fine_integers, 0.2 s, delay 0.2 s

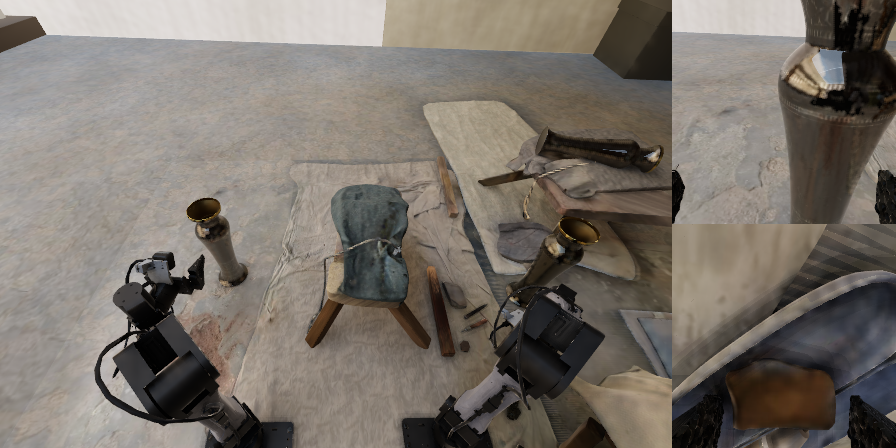R 166 -504 27, -16 -25 -96, 33 -93 19, 62. L 379 426 216, 99 -14 -2, -14 -99 2, 93. Camera -115 28 870, 68 -1 -73, -2 -100 0
16632,-50413,2688,28684,4615,-2875,6203,37931,42586,21556,21650,-1259,21116,9312

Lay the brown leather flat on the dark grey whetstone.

16612,-50265,2379,28814,4662,-2985,2258,37926,42556,21558,21635,-1263,21101,9400
